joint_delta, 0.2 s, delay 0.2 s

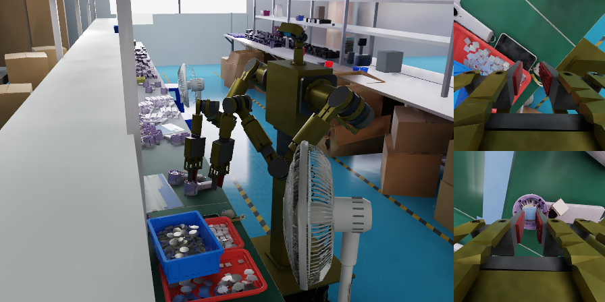R joints -54 101 -150 87 22 -107 -47, 467 -114 81, 13 5 -99, -91 -40 -13, 18. L joints -127 -96 142 -107 -30 122 -8, 437 162 160, 11 -12 -99, -87 -50 -3, 27. Camera 949 1676 891, -32 -88 -34, -94 34 0

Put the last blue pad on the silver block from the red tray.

R498499500498497507497499 L500500500500500500500501
